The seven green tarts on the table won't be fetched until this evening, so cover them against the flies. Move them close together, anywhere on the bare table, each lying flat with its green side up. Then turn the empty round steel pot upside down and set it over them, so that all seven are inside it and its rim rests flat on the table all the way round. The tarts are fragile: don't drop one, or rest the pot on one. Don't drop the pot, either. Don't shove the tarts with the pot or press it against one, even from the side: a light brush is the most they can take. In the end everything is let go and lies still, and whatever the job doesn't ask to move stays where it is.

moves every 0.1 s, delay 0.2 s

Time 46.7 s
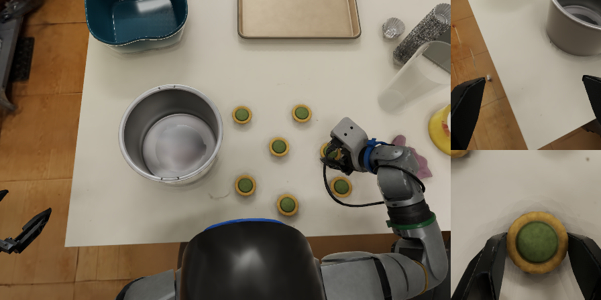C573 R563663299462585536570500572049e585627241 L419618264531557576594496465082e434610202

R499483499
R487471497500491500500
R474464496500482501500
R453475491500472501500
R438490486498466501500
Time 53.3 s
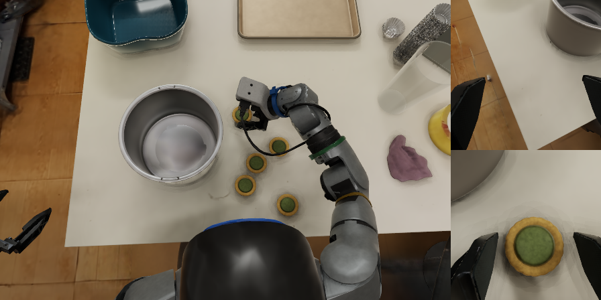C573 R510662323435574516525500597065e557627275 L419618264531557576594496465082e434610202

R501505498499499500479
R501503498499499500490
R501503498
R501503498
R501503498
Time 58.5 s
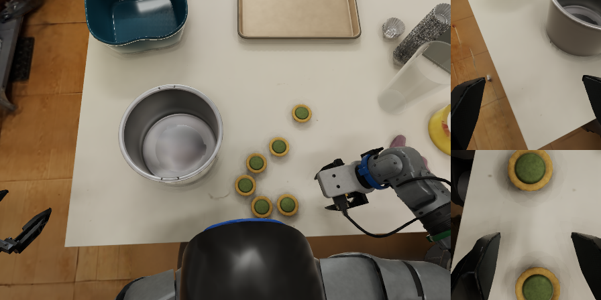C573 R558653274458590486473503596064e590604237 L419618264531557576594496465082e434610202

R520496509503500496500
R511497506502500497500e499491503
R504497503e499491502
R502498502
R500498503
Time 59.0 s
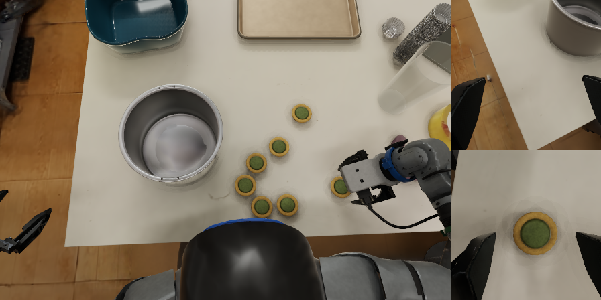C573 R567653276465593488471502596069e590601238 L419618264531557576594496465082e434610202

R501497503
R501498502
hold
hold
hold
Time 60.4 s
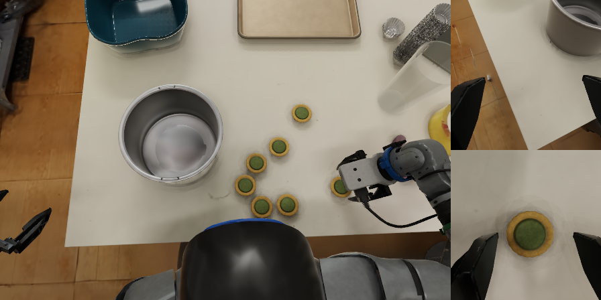C573 R567656278463592491473499596065e590602239 L419618264531557576594496465082e434610202

R502516496
R501510497
R501505498499499499480
R500503499499499500480
R500502499499499500489
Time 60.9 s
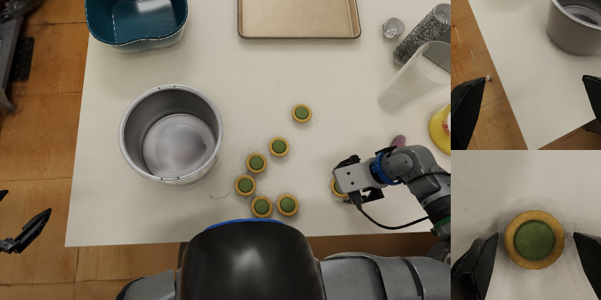C573 R567663277464593489473500596056e590605240 L419618264531557576594496465082e434610202

R500502498
R501502498
R501502498
R500493499500500499506
R499483499
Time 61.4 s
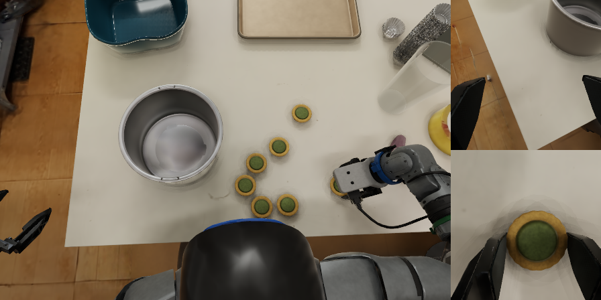C573 R567663278463592490473500596049e590605240 L419618264531557576594496465082e434610202

R490472506499507504500
R477464515500514509500
R461473519500523514500e497485504
R450483519500529517500e498495505
R442493514500530517500
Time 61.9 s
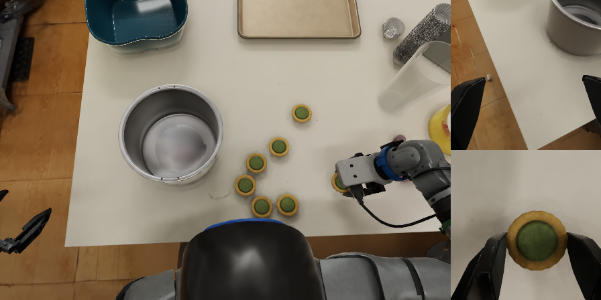C573 R564655279459591492483501599049e590600240 L419618264531557576594496465082e434610202

R440499506499529514500
R448502498498519507500
R457504492496511500500
R468508488495502493500
R474511485493497489500
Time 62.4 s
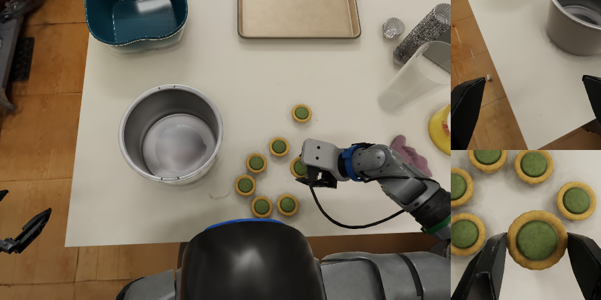C573 R540651286443581514521497598049e589603245 L419618264531557576594496465082e434610202

R482514483493493485500
R486515483493492484500
R495516484495492485500
R501515486496493486500
R504509492498496491500
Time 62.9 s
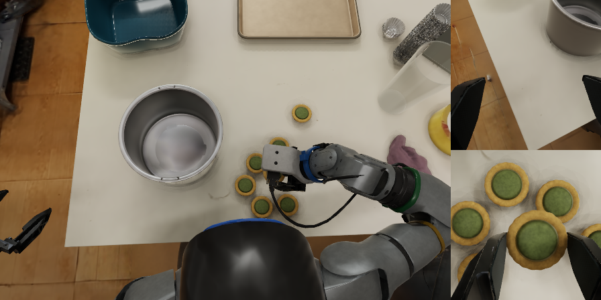C573 R526654282457590505511499599049e582611261 L419618264531557576594496465082e434610202

R502503497499498496500e497495504
Re501494500
hold
R498499500
R498499501
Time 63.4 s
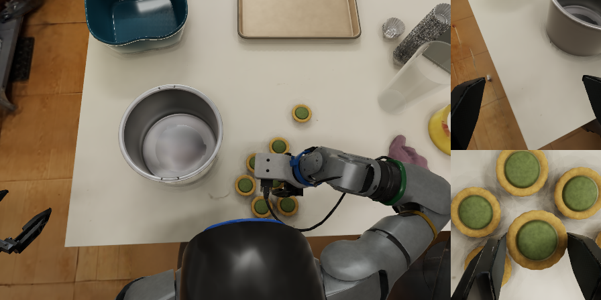C573 R528657279464593502507501600049e580611265 L419618264531557576594496465082e434610202

R499499501
hold
hold
hold
hold
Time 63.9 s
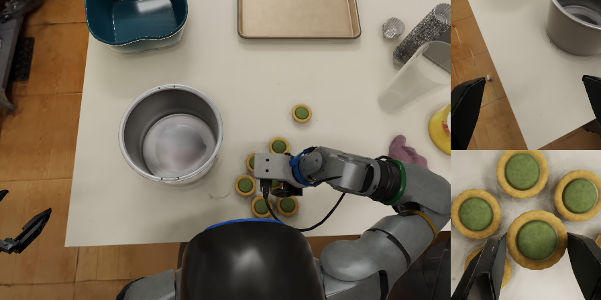C573 R527656279463593502507501600049e580611265 L419618264531557576594496465082e434610202

R500504499
R499508499
R499513499
R499515501
R500513501
R499510502
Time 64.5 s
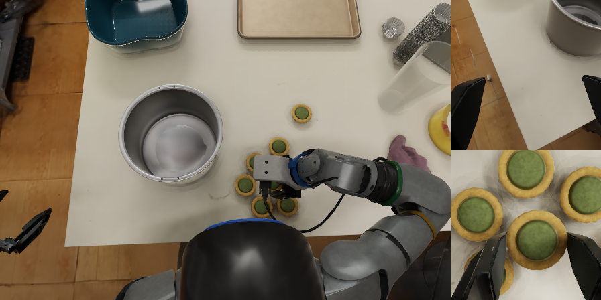C573 R527659279463593501507502600049e580612265 L419618264531557576594496465082e434610202

R499507501e500498500
R499504501e501496500
R499502499500500500514
R499501498499500501506
hold
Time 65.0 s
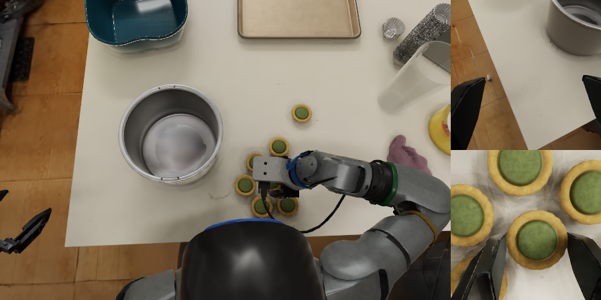C573 R527663280464593502507500600052e580613264 L419618264531557576594496465082e434610202

hold
hold
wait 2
R500492500
R500484500
R500474503500498501500
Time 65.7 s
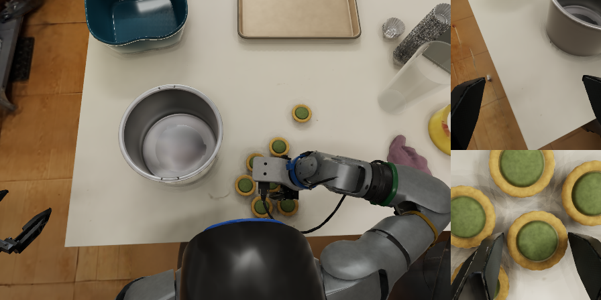C573 R527663279463593502508501600056e580612264 L419618264531557576594496465082e434610202

R501470506500496503500
R504477518500494506500
R505486528500493508500
R507495539502492508505
R508499542502492508505
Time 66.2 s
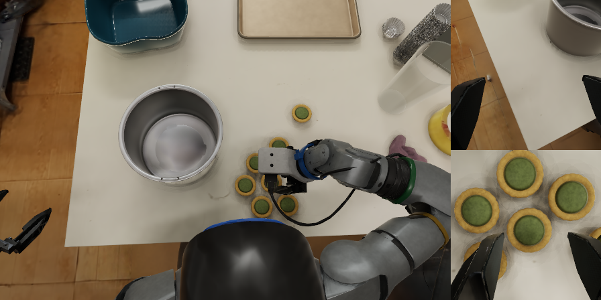C573 R528653282459591499503503600056e581606264 L419618264531557576594496465082e434610202

R509500539502493507508
R508500534502493506505
R506498526502495504508
R504496520502496503506
R502495512502498502500
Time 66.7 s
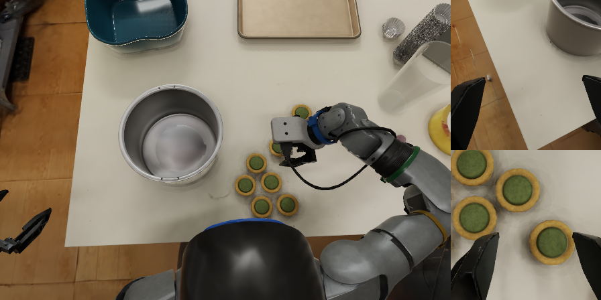C573 R532654299449586494492502600067e580607265 L419618264531557576594496465082e434610202

R501496507
R499496503
R499497503
R499497503
R499497503
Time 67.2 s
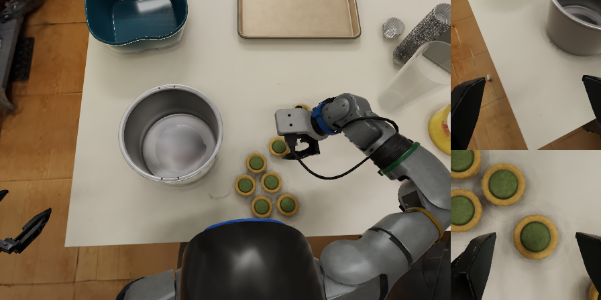C573 R533653301448585494490501600069e580608266 L419618264531557576594496465082e434610202

R499497502
R499497502
R499498502
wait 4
R499506500500500500495
R499512499500500500495
R500521499
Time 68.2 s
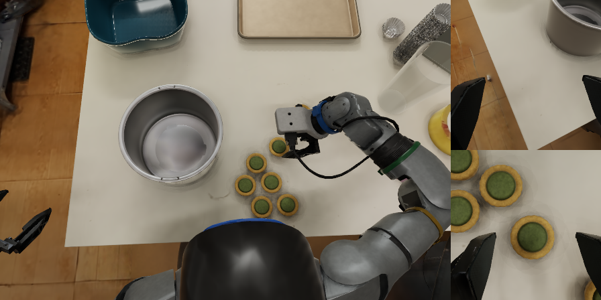C573 R533653302448585494490501599069e579608266 L419618264531557576594496465082e434610202

R501526499
R502524499
R502520499
R502514499
R501509499
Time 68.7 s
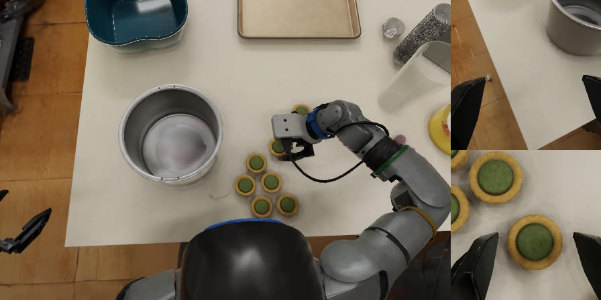C573 R532661301447585494490501599065e579612266 L419618264531557576594496465082e434610202

R502505499499500499480
R501504498499500500480
R501503498499500500490
R500503497
R501503497
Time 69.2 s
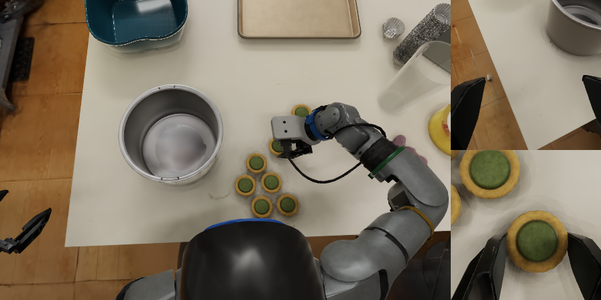C573 R532663302447585494490500599048e578613266 L419618264531557576594496465082e434610202

R501503497
R501491498
R501480498
R501471488500494500500
R500467478500487501500
R500485474500486501500
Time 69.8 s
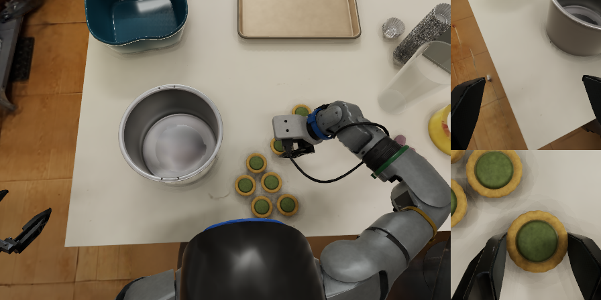C573 R533660301449586494489501599048e579611266 L419618264531557576594496465082e434610202

R498503477500487502500
R498508486500492501500
R500503495501496500500
hold
hold
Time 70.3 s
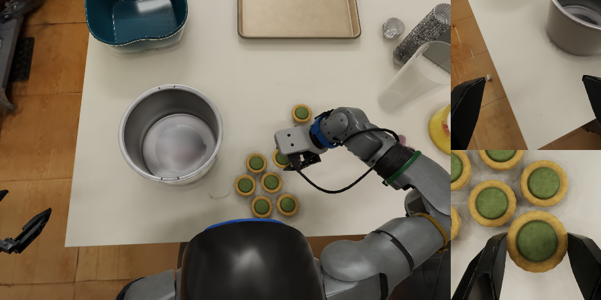C573 R533656292449585484473502596048e582608263 L419618264531557576594496465082e434610202

hold
hold
hold
hold
R500505500
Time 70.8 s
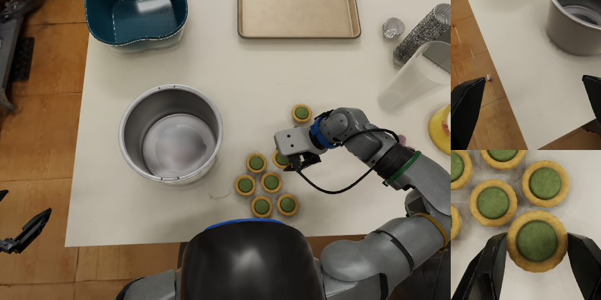C573 R533656292449585484472501596048e582608263 L419618264531557576594496465082e434610202

R500509500
R500514500
R500515500
R500514500
R500511500
R499507500
